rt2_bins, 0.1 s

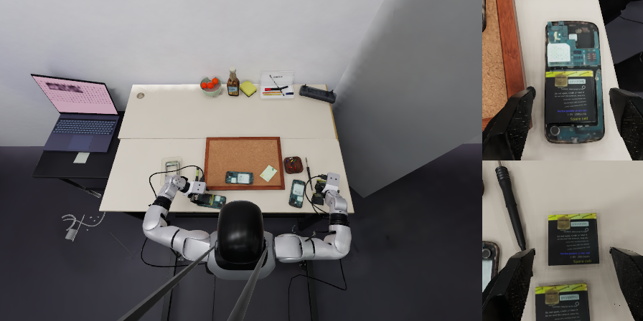R 284 -381 42, 61 -14 -78, -23 -97 -1, 62. L 232 173 50, -12 -62 -77, -99 16 2, 60. Camera -46 -2 1002, 44 1 -90, 1 -100 -1

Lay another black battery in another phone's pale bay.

0 130 127 125 127 128 128 59 128 128 128 127 127 128 70
